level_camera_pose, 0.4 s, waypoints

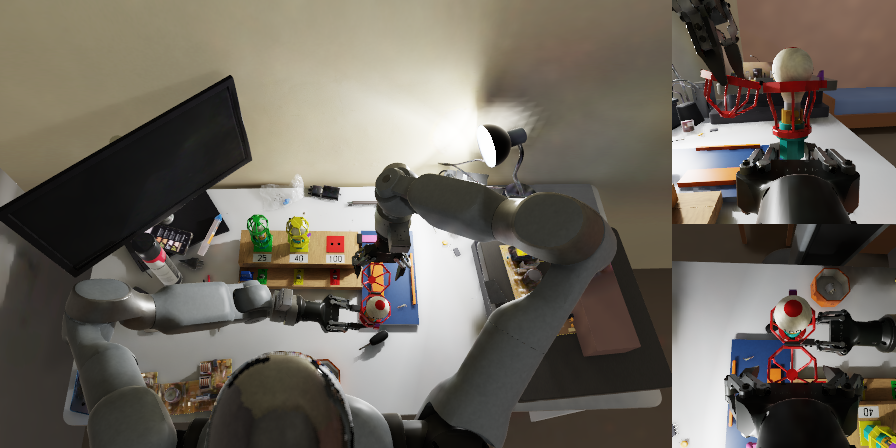R 122 1121 410, -9 96 -28, -100 -9 -1, 92. L 107 1213 337, 97 22 -7, -7 1 -100, 34. Camera 1305, 2 90 44, 100 -2 0
R531780352491596472400491499092 L527803334597522493493501400034

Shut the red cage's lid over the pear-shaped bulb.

R530779355487595472401487501074 L527803334597522493493501400000
